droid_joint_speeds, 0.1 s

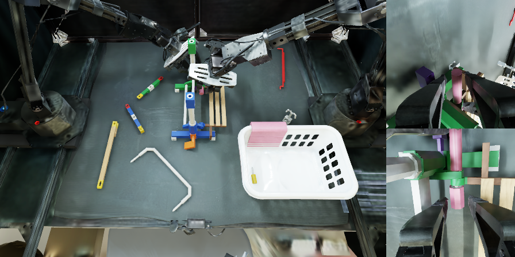R joints -9 17 18 -22 36 101, 108 -18 49, 27 30 -92, -1 -95 -31, 22. L joints 36 26 18 -73 33 8, 193 -8 46, -15 -71 -69, -1 -69 72, 21. Camera -399 -5 674, 50 2 -87, 1 -100 -2

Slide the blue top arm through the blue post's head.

[-0.09, -0.41, 0.06, 0.32, 0.18, -0.65, 0.64, 0.00, 0.00, 0.00, 0.00, 0.00, 0.00, 0.67]
